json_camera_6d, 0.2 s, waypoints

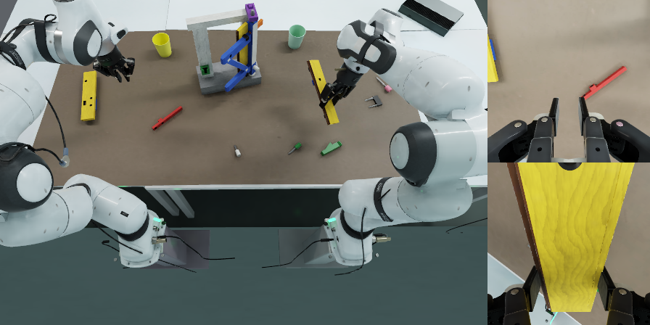R 311 -216 1055, -33 60 73, 82 -21 53, 57. L -425 -299 1003, -1 31 95, 100 -8 4, 25. Camera 1034, 0 -40 -92
{"right": {"position": [0.311, -0.216, 1.055], "rotation": [-0.470, -0.775, 0.422, 0.821, -0.208, 0.532], "gripper": 0.057}, "left": {"position": [-0.425, -0.299, 1.003], "rotation": [-0.092, -0.948, 0.304, 0.996, -0.084, 0.039], "gripper": 0.025}}

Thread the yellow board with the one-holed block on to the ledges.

{"right": {"position": [0.268, -0.215, 1.036], "rotation": [-0.471, -0.838, 0.276, 0.742, -0.208, 0.637], "gripper": 0.018}, "left": {"position": [-0.425, -0.299, 1.003], "rotation": [-0.093, -0.948, 0.305, 0.996, -0.084, 0.040], "gripper": 0.025}}
